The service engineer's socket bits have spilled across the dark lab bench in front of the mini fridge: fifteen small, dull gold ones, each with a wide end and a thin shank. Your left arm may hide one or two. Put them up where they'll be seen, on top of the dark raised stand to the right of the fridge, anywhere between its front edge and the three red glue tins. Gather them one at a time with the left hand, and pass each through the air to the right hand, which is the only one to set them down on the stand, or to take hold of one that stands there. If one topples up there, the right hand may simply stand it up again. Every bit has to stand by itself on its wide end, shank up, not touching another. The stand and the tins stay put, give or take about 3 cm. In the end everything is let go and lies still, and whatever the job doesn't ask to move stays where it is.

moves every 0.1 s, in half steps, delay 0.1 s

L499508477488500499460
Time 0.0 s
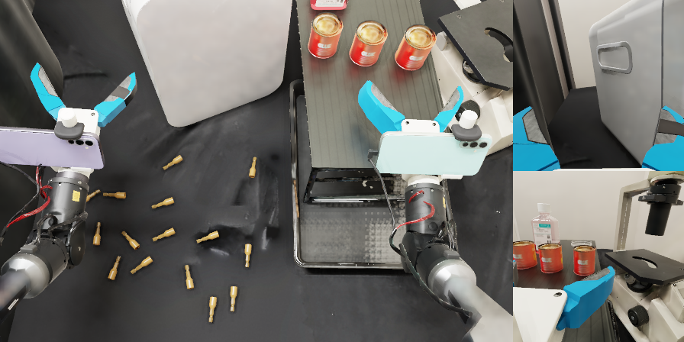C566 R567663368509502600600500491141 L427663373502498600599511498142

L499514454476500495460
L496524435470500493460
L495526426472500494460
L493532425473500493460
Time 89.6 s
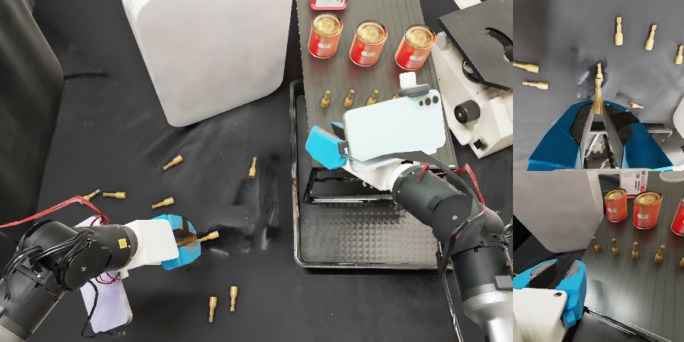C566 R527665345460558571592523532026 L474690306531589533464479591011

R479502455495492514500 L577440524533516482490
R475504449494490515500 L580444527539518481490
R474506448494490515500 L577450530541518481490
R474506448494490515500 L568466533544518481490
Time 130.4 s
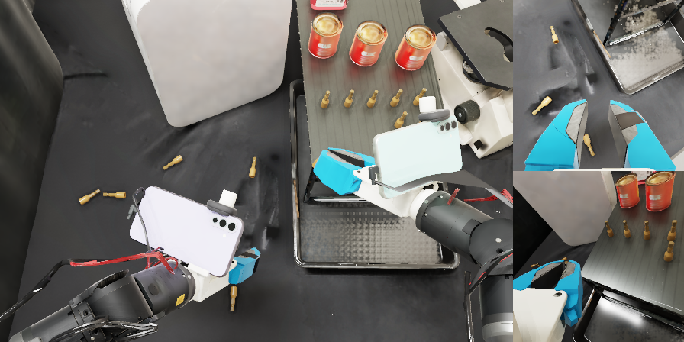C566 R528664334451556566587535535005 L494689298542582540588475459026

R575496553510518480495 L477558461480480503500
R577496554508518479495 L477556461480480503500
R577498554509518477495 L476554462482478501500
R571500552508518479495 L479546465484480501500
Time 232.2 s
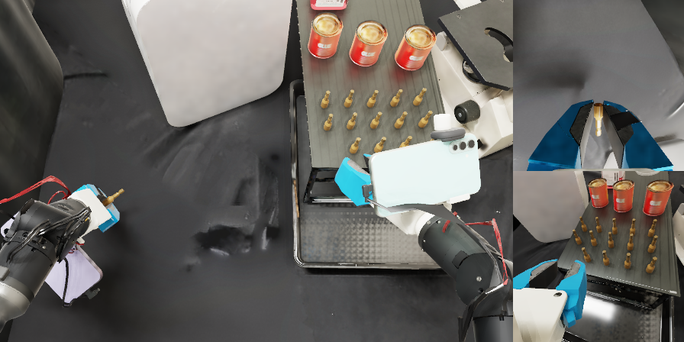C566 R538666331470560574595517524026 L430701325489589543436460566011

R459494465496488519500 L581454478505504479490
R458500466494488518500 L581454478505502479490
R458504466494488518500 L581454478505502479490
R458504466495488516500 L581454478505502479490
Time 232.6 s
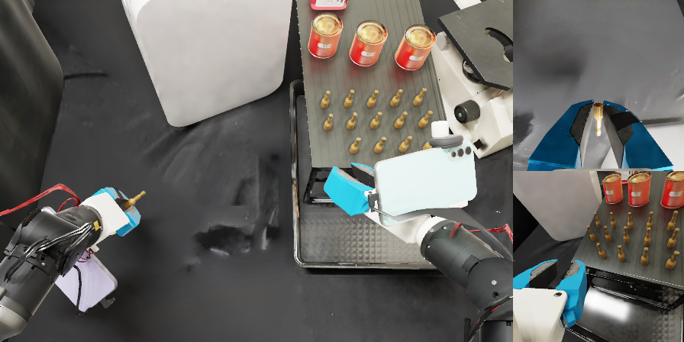C566 R533665326460559570592527529026 L442696323498589545434465567011

R458502466495488516500 L581454478505504479490
R457502468495488516500 L581456478505504476490
R455504469494488518500 L582456476505504476490
R455506469494488518500 L582458476504504478490
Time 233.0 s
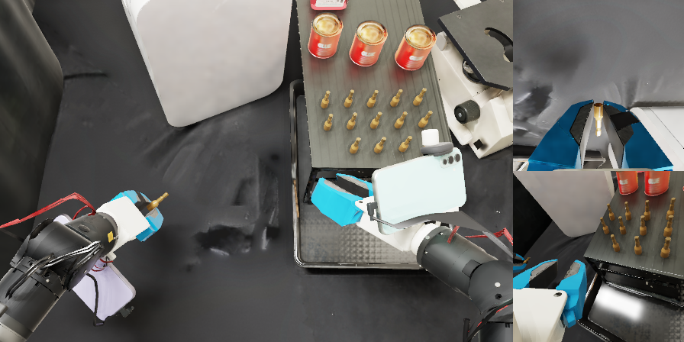C566 R527667322452558566588535533026 L454691320507588547433469567011

R455504469494488518500 L584456477504502478490
R456506472494488518500 L584456477505502476490
R455508474493488517500 L583458479505502476490
R455510477491488518500 L584458480506504475491
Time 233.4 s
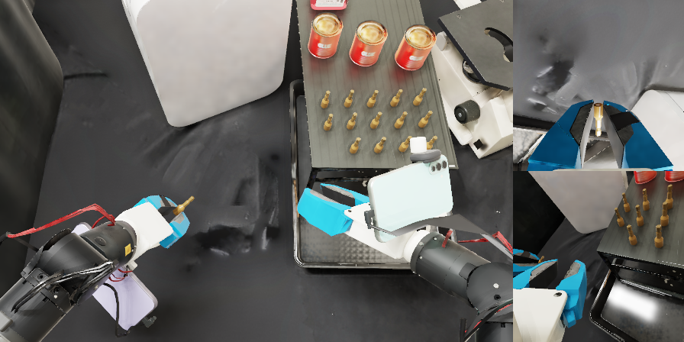C566 R521668319444556561582543537026 L466688317516586548431475568010

R452512477491488518500 L588454485507504473490
R451514476490486520500 L590452489509506472490
R452514477489486519500 L589452491507506470490
R463508483491490516500 L566460494508504476490
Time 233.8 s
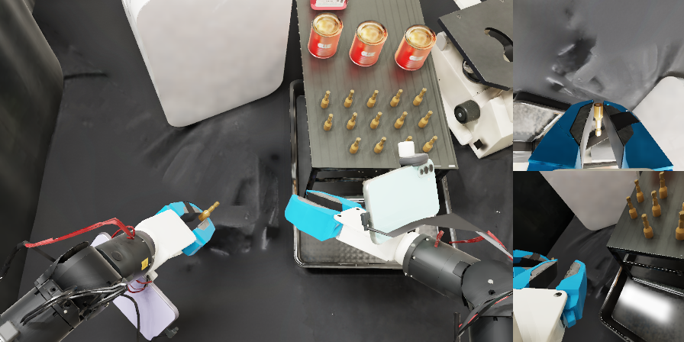C566 R516670317437554556577550539026 L477685314526583549430481569010

R465506484492490514500 L561466495505504476490
R468506486493490512500 L558470496505504476490
R470506487493490512500 L554476495504506478490
R472504487493492512500 L549480491504506481490
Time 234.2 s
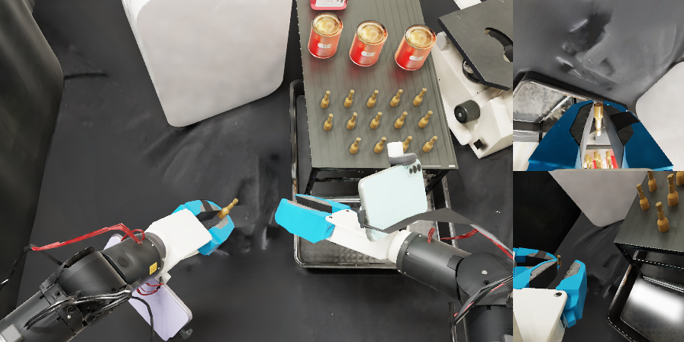C566 R512672316432552551573555540026 L485682314534579551429486569010

R478502486494492511500 L538480493504504485490
R480502487494494511500 L532484497504504485490
R481502489494494511500 L531486498503504482491
R480502490494494511500 L530488500504506481490
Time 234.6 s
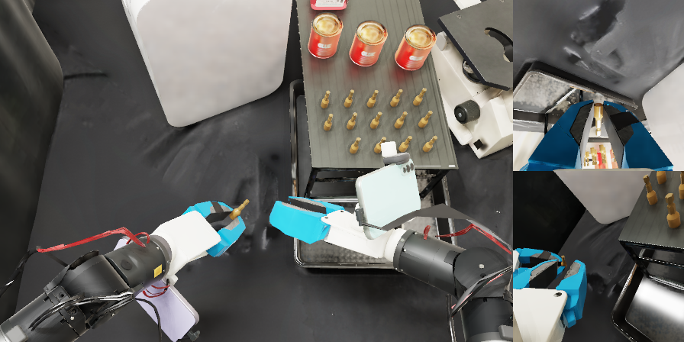C566 R509673315429551548570558541026 L490682313540577551429490570010

R480500490496494509500 L529486501504506481490
R480500490496494509500 L528482506506504482490
R483500490496494509500 L524478505506504485490
R486500489497496508500 L518476503505502486491
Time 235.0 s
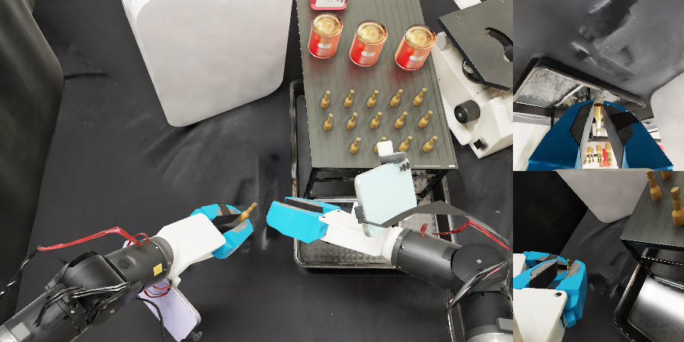C566 R508674315427550547568561541026 L493684313546574549431495572010

R488498489497496508500 L510478503504502491491
R490496490498498506500 L509476502505500494490
R490496490498498506500 L509476502505500494491
R489496492498498506500 L509476502505500494490
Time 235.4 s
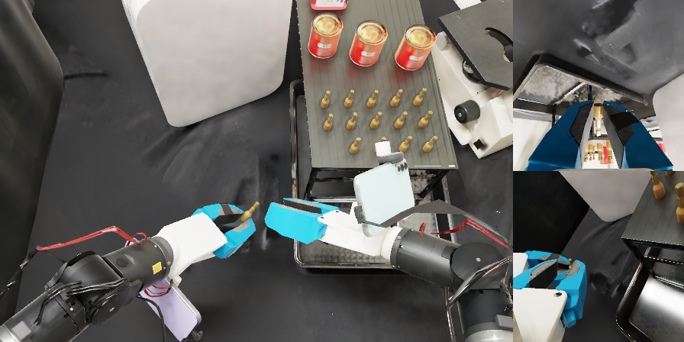C566 R507674315426550546567561542026 L494684313548573549431497572010

R492496494 L508478503504502495490
R495496496 L504484501
L504490501
L503492500
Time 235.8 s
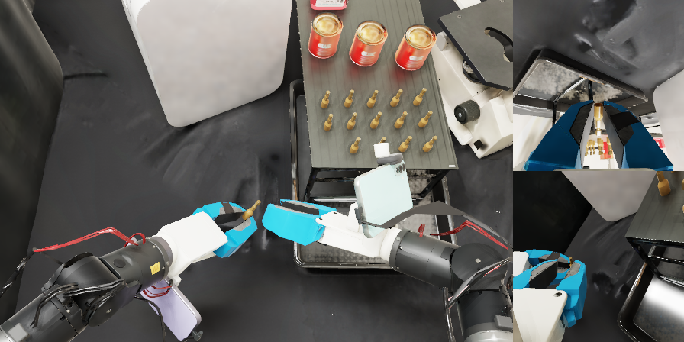C566 R506673314425548545565563542026 L494682314550571550431497573010

L502496501
hold
hold
hold
